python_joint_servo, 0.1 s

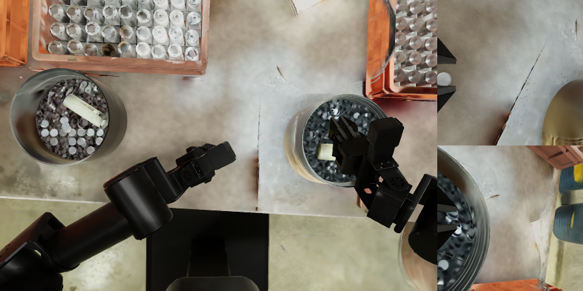R joints -15 -92 63 -138 -83 3 -39, 338 -282 170, 67 13 -73, 19 -98 0, 15. L joints -4 28 -52 -126 16 74 -3, 261 -4 41, 25 -44 -86, -87 -49 0, 26. Camera 301 15 867, -2 -4 -100, 1 -100 4
right.servo_j([-0.265, -1.601, 1.095, -2.408, -1.456, 0.052, -0.673])
right.gripper.move(0.015)
left.servo_j([-0.078, 0.492, -0.910, -2.207, 0.278, 1.290, -0.058])
left.gripper.move(0.026)

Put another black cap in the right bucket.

right.servo_j([-0.255, -1.580, 1.101, -2.388, -1.448, 0.050, -0.678])
right.gripper.move(0.009)
left.servo_j([-0.085, 0.471, -0.925, -2.183, 0.272, 1.289, -0.050])
